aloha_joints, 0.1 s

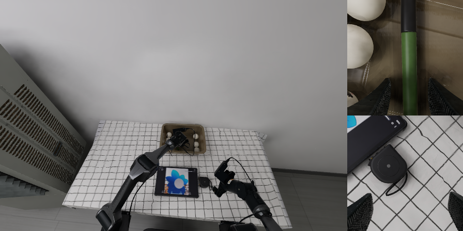R joints 11 61 -27 16 36 -53, 213 -218 112, 38 24 -89, 76 -63 16, 81. L joints -36 142 -120 14 59 -57, 469 18 17, 31 6 -95, 26 -96 2, 39. Camera -44 13 936, 65 4 -76, 8 -100 1
[-0.631, 2.473, -2.097, 0.248, 1.032, -1.003, 0.39, 0.194, 1.061, -0.477, 0.274, 0.624, -0.921, 0.81]

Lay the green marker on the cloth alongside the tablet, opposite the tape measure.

[-0.625, 2.473, -2.104, 0.250, 1.018, -1.011, 0.40, 0.086, 0.911, -0.468, 0.183, 0.706, -0.495, 0.82]
